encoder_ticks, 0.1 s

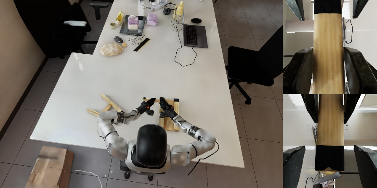R joints -43 -65 73 -13 -19 7 -24, 351 -66 157, 75 66 -2, 2 1 100, 48. L joints -65 47 -96 -12 7 25 30, 359 -22 157, 71 -71 -2, -1 2 -100, 26. Camera -146 40 1057, 52 3 -86, 9 -100 3
1564,1306,2878,1900,1832,2131,1772,48,1304,2587,954,1912,2123,2328,2395,26

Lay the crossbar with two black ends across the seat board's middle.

1563,1309,2877,1901,1833,2129,1771,43,1304,2587,954,1912,2123,2328,2395,0
